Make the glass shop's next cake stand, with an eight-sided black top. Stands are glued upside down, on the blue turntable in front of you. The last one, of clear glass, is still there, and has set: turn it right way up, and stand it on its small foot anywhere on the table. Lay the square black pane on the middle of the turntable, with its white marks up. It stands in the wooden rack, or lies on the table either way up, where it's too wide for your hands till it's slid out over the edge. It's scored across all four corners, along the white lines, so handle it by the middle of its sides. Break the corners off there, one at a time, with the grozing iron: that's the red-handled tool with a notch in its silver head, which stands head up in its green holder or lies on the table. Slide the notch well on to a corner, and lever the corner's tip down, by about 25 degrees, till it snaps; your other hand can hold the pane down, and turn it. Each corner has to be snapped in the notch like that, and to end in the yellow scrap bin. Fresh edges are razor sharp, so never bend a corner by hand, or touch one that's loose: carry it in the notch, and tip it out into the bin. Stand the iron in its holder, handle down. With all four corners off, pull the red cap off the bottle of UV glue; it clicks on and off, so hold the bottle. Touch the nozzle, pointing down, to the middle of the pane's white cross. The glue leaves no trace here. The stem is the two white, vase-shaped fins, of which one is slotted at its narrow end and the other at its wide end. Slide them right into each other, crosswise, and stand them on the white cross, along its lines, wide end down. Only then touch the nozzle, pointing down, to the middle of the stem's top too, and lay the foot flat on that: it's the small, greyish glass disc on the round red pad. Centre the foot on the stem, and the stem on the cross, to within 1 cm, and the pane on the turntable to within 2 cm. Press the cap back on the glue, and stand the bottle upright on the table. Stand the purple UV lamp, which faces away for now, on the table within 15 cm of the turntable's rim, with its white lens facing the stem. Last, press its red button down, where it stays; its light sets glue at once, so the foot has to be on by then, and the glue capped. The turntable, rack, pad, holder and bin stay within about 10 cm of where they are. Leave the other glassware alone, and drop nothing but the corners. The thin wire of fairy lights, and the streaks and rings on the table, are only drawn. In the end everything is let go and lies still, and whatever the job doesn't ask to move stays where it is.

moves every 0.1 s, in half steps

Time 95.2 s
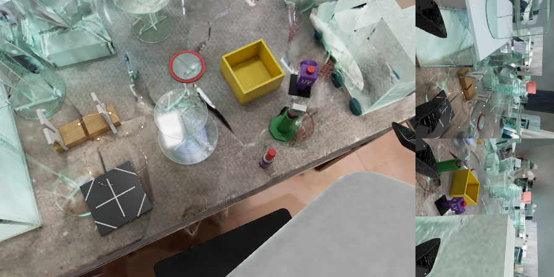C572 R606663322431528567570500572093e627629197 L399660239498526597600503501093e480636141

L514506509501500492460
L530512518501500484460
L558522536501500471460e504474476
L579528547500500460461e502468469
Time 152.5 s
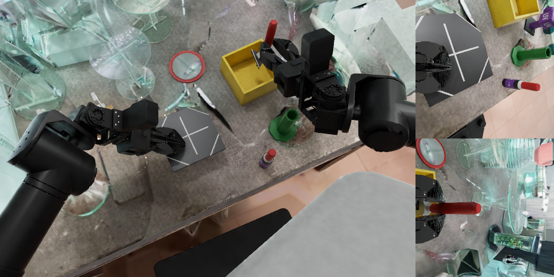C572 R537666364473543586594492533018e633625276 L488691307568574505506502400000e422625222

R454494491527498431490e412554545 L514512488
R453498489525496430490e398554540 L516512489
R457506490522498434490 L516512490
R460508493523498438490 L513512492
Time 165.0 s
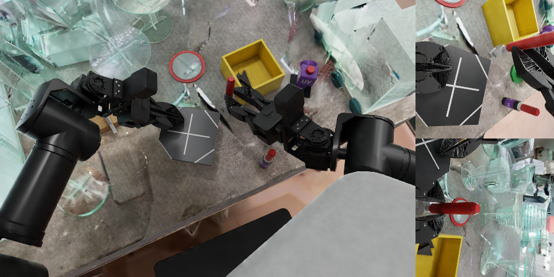C572 R514678337439542567574501567018e632636259 L486691323568573505505501400000e430624236

L490512492
L491512495
L491512495
L492512493
L492512493
L491512495
R499500497502504501490 L491512495
R500500494502508501490 L492512493
R498500487500508500490 L494512494
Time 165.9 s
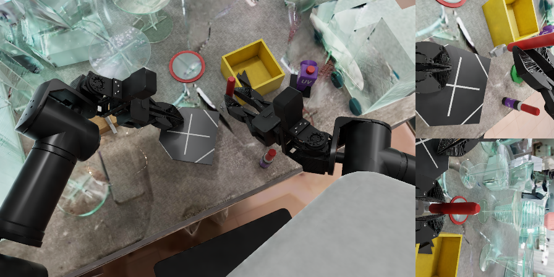C572 R514678336442541570577500564018e631637258 L486691323568573504505501400000e430624236

R497500484500510500490 L493512496
R497500489500508500490 L493512496
R494504487 L494512494
R493502489498502499490 L494512494
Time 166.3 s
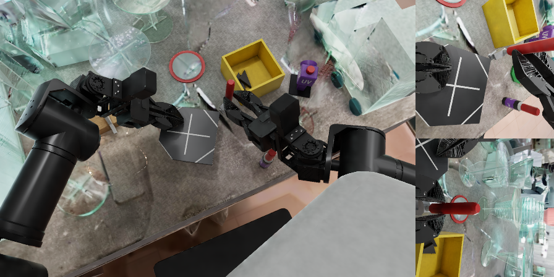C572 R514678335445541573580500561018e630639256 L486691323568573504505501400000e430624236

R491500489 L493512496
R490498491 L493512496
R490500492 L494512494
R488500492 L494512494
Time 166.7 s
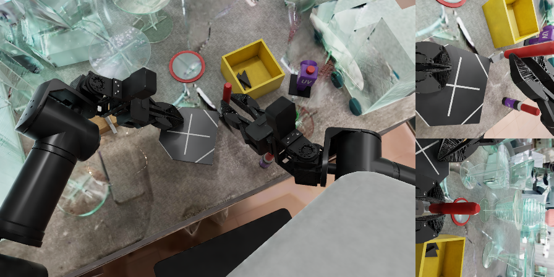C572 R512678333445542573580500560018e628641256 L486691323568573504505501400000e430624236

R488500492 L493512496
R490500492 L493512496
R490500492 L494512494
R491500495 L494512494
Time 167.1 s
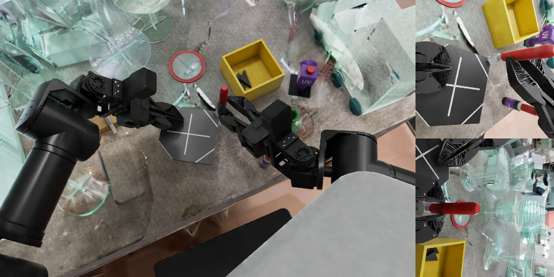C572 R510678331445542573580500560018e627642255 L486691323568573504505501400000e430624236

R489500494 L493512496
R493500496 L493512496
R497500497 L494512494
L494512494
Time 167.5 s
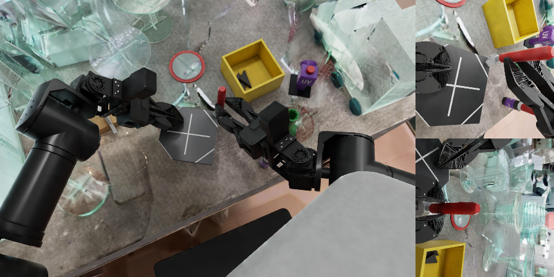C572 R509678331445542573580500560018e626642255 L486691323568573504505501400000e430624236

L493512496
L493512496
L494512494
L494512494
L493512496
L493512496
R503502503498502506490 L494512494
R505504504494502511490 L494512494
R510506508488500517490 L493512496
R513508511485500520490 L493512496
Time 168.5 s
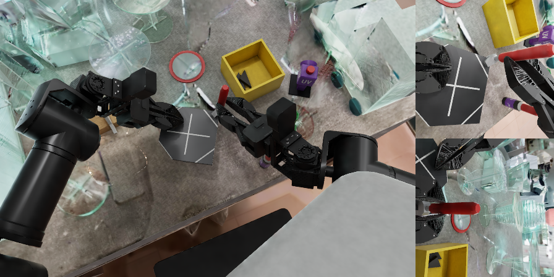C572 R510679331441540570579512560018e628642253 L486691323568573504505501400000e430624236

R515510511483502520490 L494512494
R516512509482502522490 L494512494
R516512509484500522490 L493512496
R514514509485500520490 L493512496
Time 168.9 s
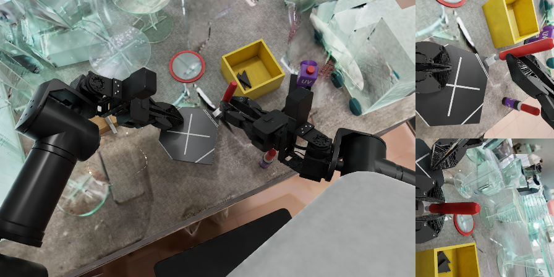C572 R512681333435539565576531557018e630640251 L486691323568573504505501400000e430624236

R514514509485500520490 L494512494
R514514509484502522490 L494512494
R522500516490502511490 L493512496
R532486523 L493512496
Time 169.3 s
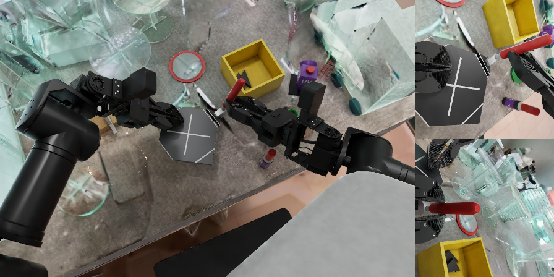C572 R514682334431537562572544553018e632639249 L486691323568573504505501400000e430624236

R534456526 L494512494
R530440523e527474507 L494512494
R533430534502508501490e519480506 L493512496
R539432549503514499490 L493512496
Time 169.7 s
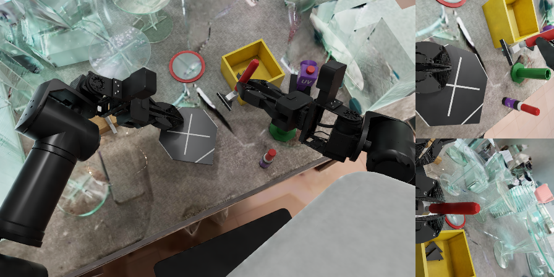C572 R522670341434537565574544551018e637634251 L486691323568573504505501400000e430624236

R544448557503518497490 L490512492
R549460569504520495490 L487512489
R552476572503522497490 L484512486
R555482577503524497490e487510506 L482512486
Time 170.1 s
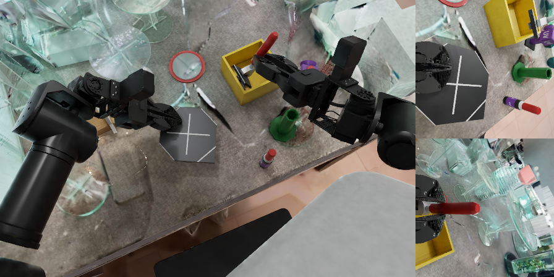C572 R532664355446538575583540540018e637633255 L485691322568573505505501400000e429624235

R550492571506524487490 L482512484
R543490567511522480490 L483512482
R508496534516510459490 L483512480
R476502503521502437490 L486512479
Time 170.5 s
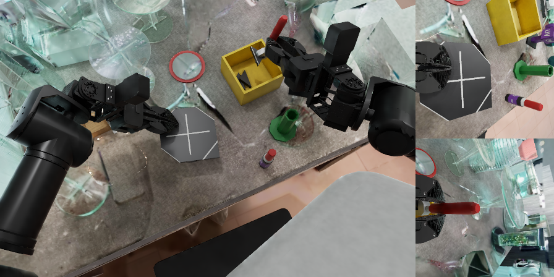C572 R539664365467542584594513531018e632635261 L483691320568573505505501400000e427624233

R458496488524498432490 L488512479
R453496489524496434490 L490512480
R453502489524496434490 L490512480
R456506492524496434490e405530545 L490512478
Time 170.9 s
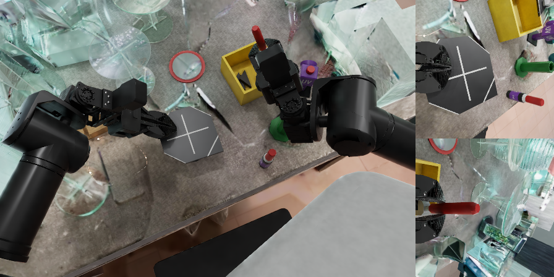C572 R533666363487538592586459529018e618639274 L482691317568573505505502400000e426624230

R457514490521498437490e403530533 L492512479
R461514489519498441490 L495512477
R469514492515498454490 L497512478
R477510494511498466490 L497512478
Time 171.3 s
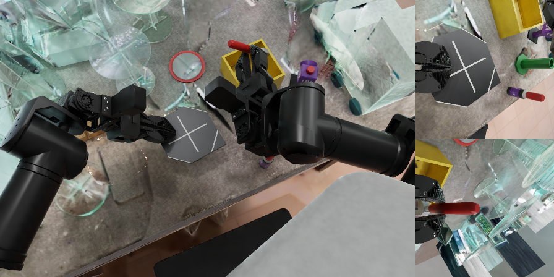C572 R527668361500528596563426522018e602643279 L482691314568573505505502400000e424624228

R486510498509500473490e459514497 L498512480
R488508498506500481490e467514491 L498512480
R493508496501500492490 L498512487
R499506497 L497512491
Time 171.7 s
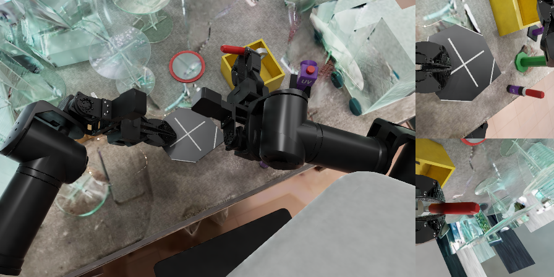C572 R525669360503524597554418519018e596645279 L482691313568573505505502400000e423624226

L496512492
L496512492
L496512492
L496512492
L496512492
L496512492
R494498492493496508490 L497512489
R488492486486492516490 L499512485
R476478471475486532490 L502512482
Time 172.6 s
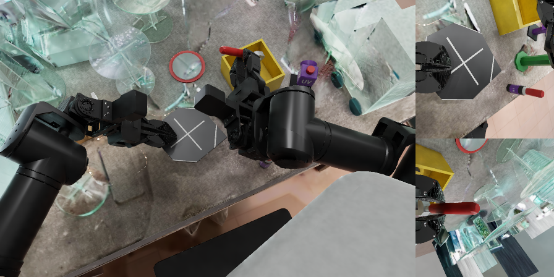C572 R522669358496533594560426529018e599644278 L482691312568573505505502400000e423624225

R467472460467480544490 L504512480
R472470463470480545490 L504512480
R481480468474482540490 L506512481
R491490476482488530490 L506512481
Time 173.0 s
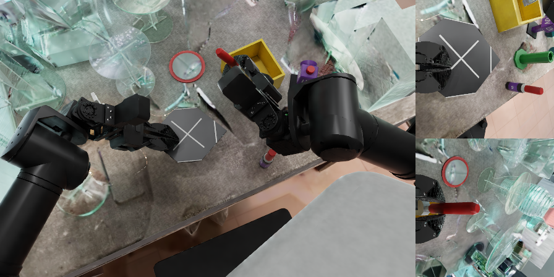C572 R516664350470547583573455552018e610642276 L484691310568573505506502400000e422624224

R497494484489492520490 L508512482
R495500484491492516490 L510512482
R495502484490492518490 L510512482
R492522468483488532490 L511512485
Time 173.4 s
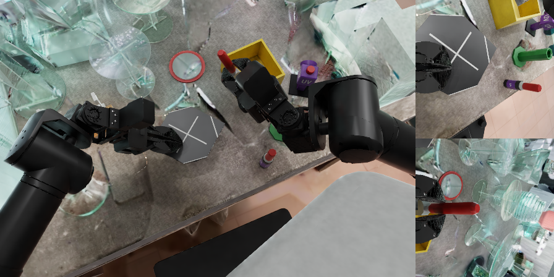C572 R513664346456547576575473560018e618640272 L486691308568573505506502400000e421625222

R492542453479486546490 L511512487
R509568454482492534490 L513512487
R515580461489498522490 L513512487
R509560472491500514490 L512512489
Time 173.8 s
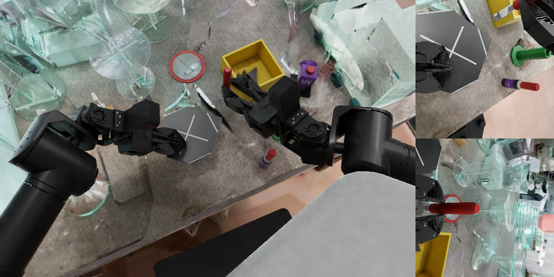C572 R513674339441541569576497565018e630638260 L488691307568574505506502400000e422625222

R507544479494500506490 L512512489
R503516492 L508512490
R500508494e497506489 L503512491
R497500497 L501512492
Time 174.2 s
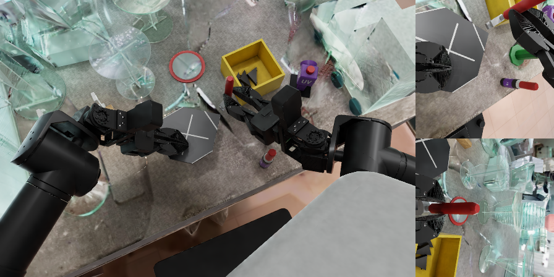C572 R514678337441541569576500565018e630639257 L489691307568574505506502400000e422625222

L501512492
L501512492
L501512492
L501512492
L501512492
L501512492
L501512492
R502500494499504502490 L501512492
R503500491499508502490 L501512492
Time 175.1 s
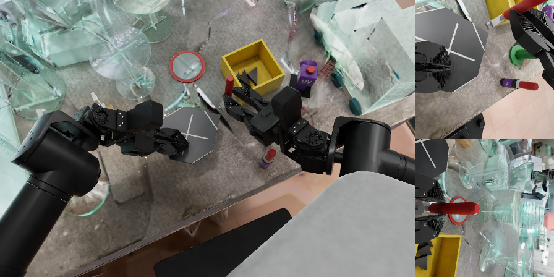C572 R514678337442541570577500564018e630639256 L489691307568574505506502400000e422625222

R502502486500510500490 L501512492
R501502485500510500490 L501512492
R498502487 L501512492
R500502487498506499490 L501512492
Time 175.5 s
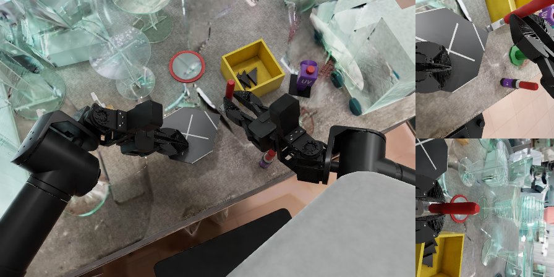C572 R514678335446541574581500559018e628641253 L489691307568574505506502400000e422625222

R502502488500508500490 L501512492
R499500485499506502490 L501512492
R496502486498506499490 L501512492
R491500489 L501512492
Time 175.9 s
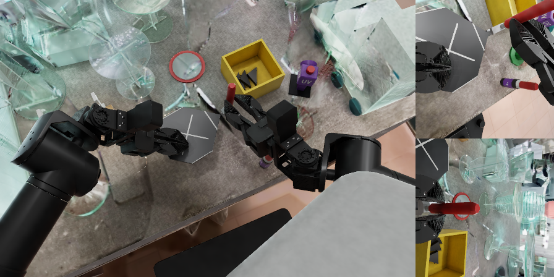C572 R515678333450541576584500555018e627643251 L489691307568574505506502400000e422625222

R490500491 L501512492
R492500493 L501512492
R490500492 L501512492
R488500492 L501512492
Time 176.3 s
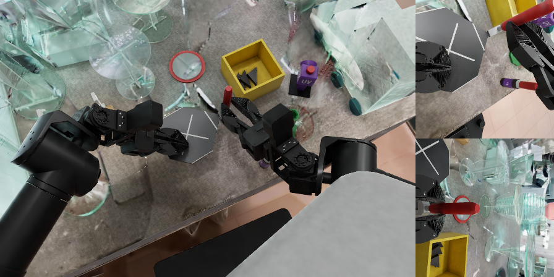C572 R513678331450541576584500555018e625644250 L489691307568574505506502400000e422625222

R489498494 L501512492
R487498494 L501512492
R489498494 L501512492
R489500494 L501512492
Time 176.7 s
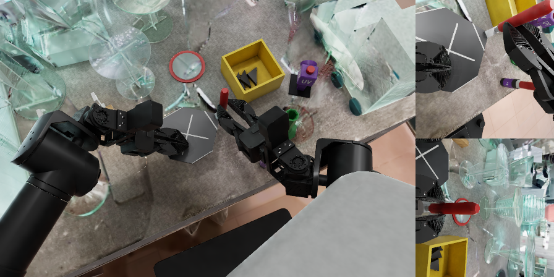C572 R510678330450541576584500555018e624645250 L489691307568574505506502400000e422625222

R489500494 L501512492
R493500496 L501512492
L501512492
L501512492
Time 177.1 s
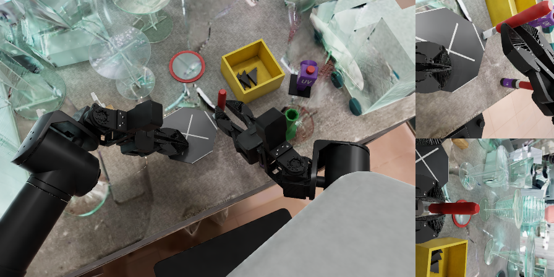C572 R509678329450541576584501555018e623646250 L489691307568574505506502400000e422625222

L501512492
L501512492
L501512492
L501512492
L501512492
L501512492
R504502501498502506490 L501512492
R505504504494502511490 L501512492
R511508506488500517490 L501512492
R514510509487500521490 L501512492
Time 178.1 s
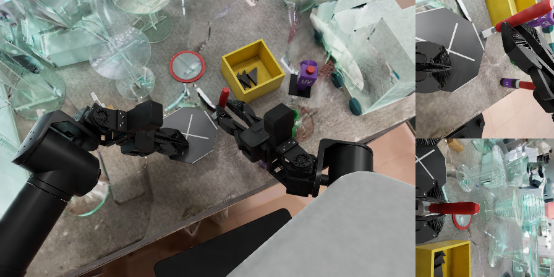C572 R510678330447541574583509554018e624645248 L489691307568573505506502400000e422625222

R516512508486500523490 L499512491
R516512508484500522490 L499512491
R516514508484502522490 L499512491
R515514507485502520490 L499512491
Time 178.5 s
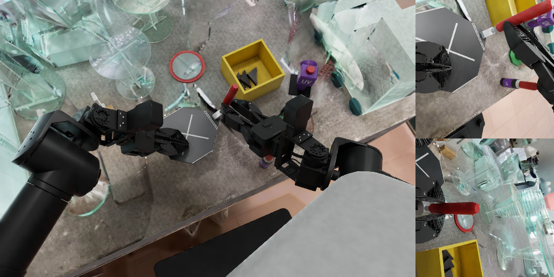C572 R512680331439538570580531552018e628643245 L490691307568573505506502400000e422625222

R515514507485500520490 L499512491
R515514507484500522490 L499512491
R523500512491500514490e511494487 L499512491
R534486519e518486496 L499512491
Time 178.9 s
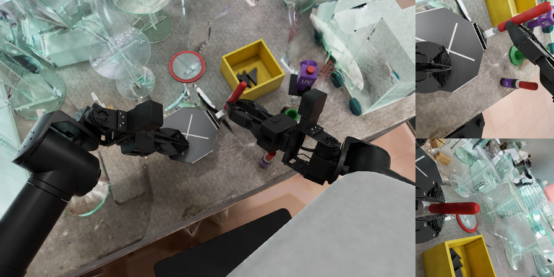C572 R515682333435536566575544549018e629642242 L490691307568573505506502400000e422625222

R534456524 L499512491
R530438523501502498490 L499512491
R532428536503508499490 L499512491
R537432548503510499490 L499512491
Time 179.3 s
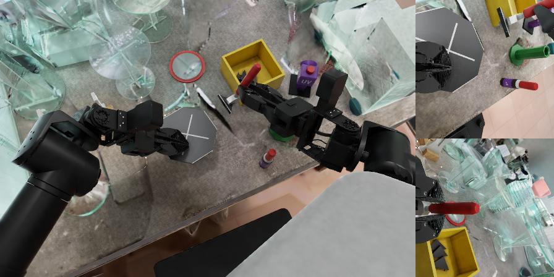C572 R523670339438537569577544546018e635637246 L490691307568573505506502400000e422625222

R543448562503512497490 L494512492
R545458574504516495490 L490512492
R548474577504518495490e490506518 L487512494
R550480578503518497490e487510515 L483512494
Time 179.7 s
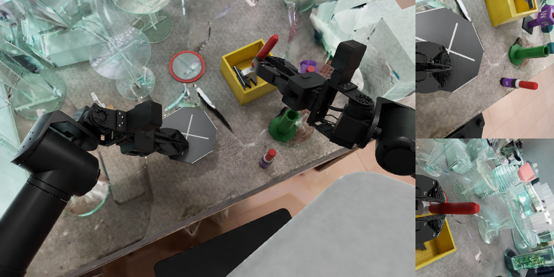C572 R533664354447538576584540538018e635636251 L489691307568573505505502400000e422625222

R548488577505518491490 L485512495
R543490575509518484490 L487512496
R510496541517510461490 L487512496
R475502505521502437490 L487512496
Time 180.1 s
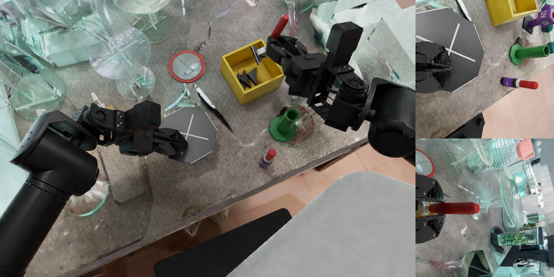C572 R540664365463540584593522530018e632638257 L489691307568573504505502400000e422625222

R454498487523496432490 L489512496
R453492489524496432490 L489512494
R454500487524496432490 L489512494
R451504488524496434490 L489512496
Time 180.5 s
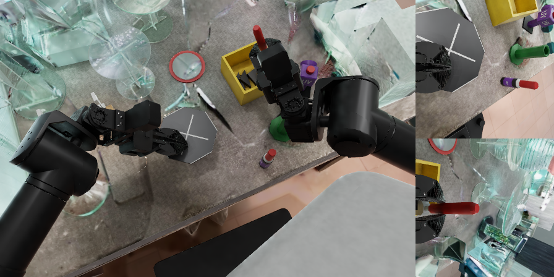C572 R533665363487539591587460529018e617640272 L489691307568573504505501400000e422625222

R455512489521496437490e407524539 L489512496
R458514488520496439490e407524526 L489512494
R468514489516498453490 L489512494
R473512491512498464490 L489512496
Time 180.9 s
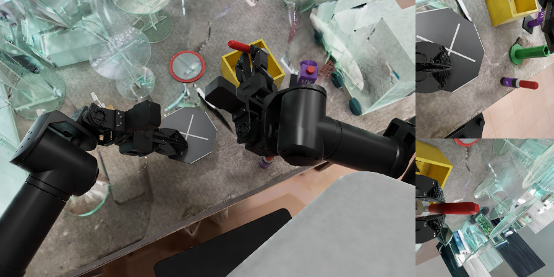C572 R527668361499530596565428523018e602644277 L489691307568573504505501400000e422625222

R486508498509500473490 L489512496
R486508498506498483490 L489512494
R494502500503500492490 L489512494
Re494506494 L489512494
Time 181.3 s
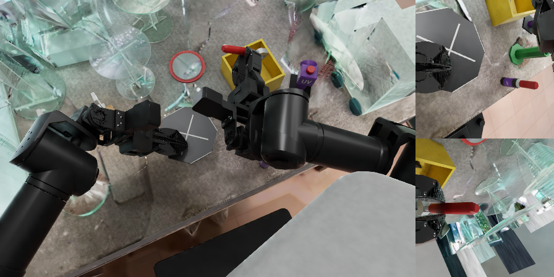C572 R525669361503525597555418519018e596645279 L489691307568573504505501400000e422625222

L489512494
R501504498 L489512494
L489512496
L489512494
L489512494
L489512496
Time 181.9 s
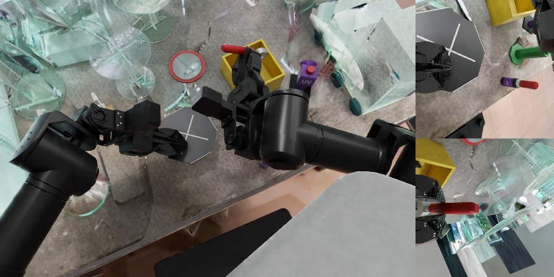C572 R525669361503525597555418519018e596645278 L489691307568573504505501400000e422625222

L489512494
L489512494
L489512494
R499494496495502509490 L489508494
R498490493489504520490 L489506494
R496480488481508538490 L491502497
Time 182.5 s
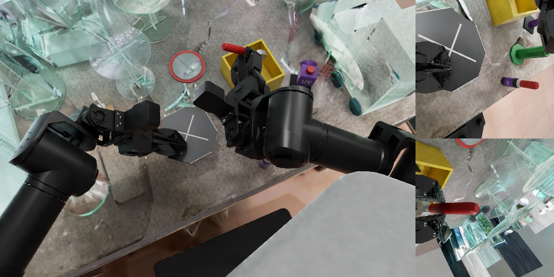C572 R524668359502531595563426523018e595647276 L488691306568573504505501400000e421625222

R495474484474512553490 L492500497
R496468482472514558490 L492496497
R498468480470514560490 L494492498
R497470482469514561490 L498478499
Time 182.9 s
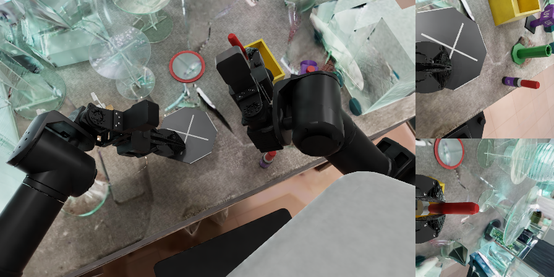C572 R522662355492550586589465528018e592652266 L488690306567574504506500400000e421624222

R501472484472516560490 L497466501
R499478483472518560490 L499458510499494491500
R497482482470520560490 L499454516496488482500
R499486485470520558490e490508467 L497460522493482470540
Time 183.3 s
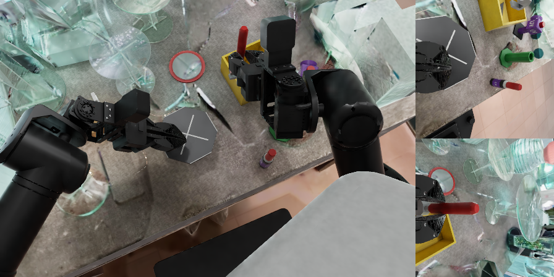C572 R520657351477561576597513519018e584656256 L489681308574567506510497401004e420624221

R496488486473520556490e511506472 L498468527491478463540
R501498490481516540490 L499474529489476463532
R497500489484512530490 L503470530490476461514
R495498490487508525490e518502489 L501468530490476461500e523534489
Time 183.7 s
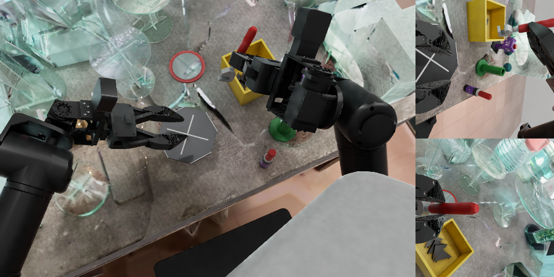C572 R519656349467563570590543504018e583657250 L489674313588544515524485404040e423628220

R496498492491508520490e535500497 L501470530490476461500e525536487
R495502490489508522490 L503468528488476458500
R488498486484510530490 L501470530488476458500
R490496486477516543490e503504465 L499472529488476460500
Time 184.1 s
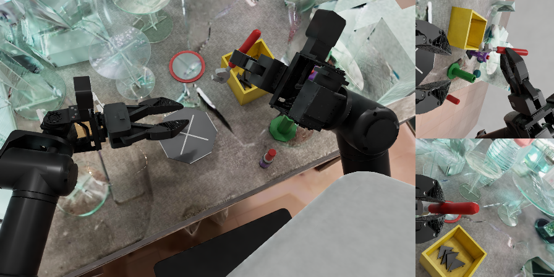C572 R518655348461563568582557494018e585657247 L490667319594521526531471410040e427633218

R488498486472522552490e506504458 L499472529488476460500
R489504482470522551490 L501472528490476461500
R483500480469522555490 L501472528490476461500
R487500483467526555490e516500463 L500472525488476460500
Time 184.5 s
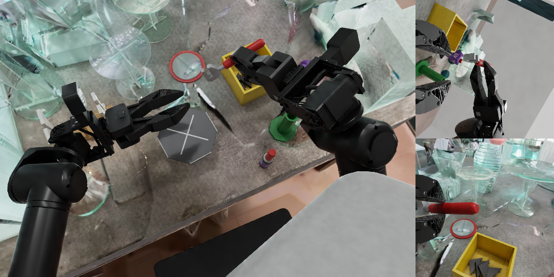C572 R516654345447557563544582463018e585658237 L491660326590493543535452419040e433640215

R483502482466524552490e520498471 L500474525488478460500
R478502478467520550490 L501478521490482465500
R478500482467522548490 L502480520490484472500
R482500486474520542490e512498483 L498486514494488479500
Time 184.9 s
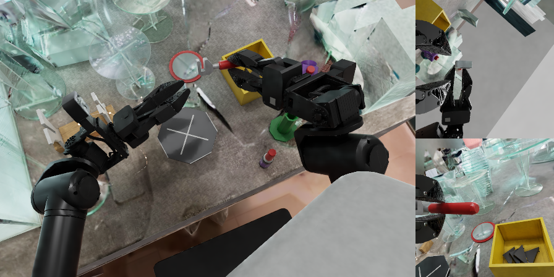C572 R513654343438550560504579438018e586657232 L491655330580477555532439427040e439645212

R482498486479514533490e514498490 L499490508496492486500e527518490
R487500487485508520490 L497492509496492488500e525516489
R489496490491504516490 L497488509496490486500
R494498494494502511490e513500500 L499494504499494491500
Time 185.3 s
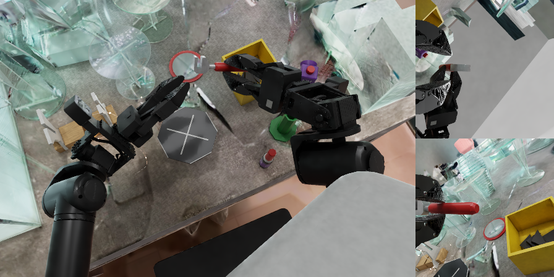C572 R511654341435547560488571431018e587657230 L491653332575471559530435430040e443648211

Re516500508
R497498497
R494496498
R496496499
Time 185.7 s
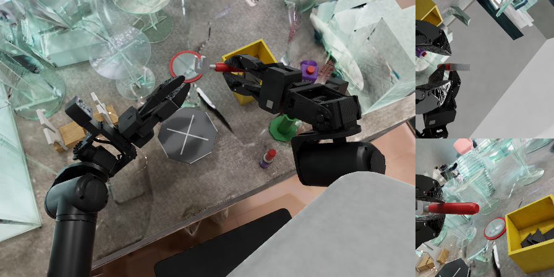C572 R511655341435547560487571430018e589657230 L491653332575470560530435430040e444648211

R496498499
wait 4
L506498506
L513494513
L523490520
L529488522
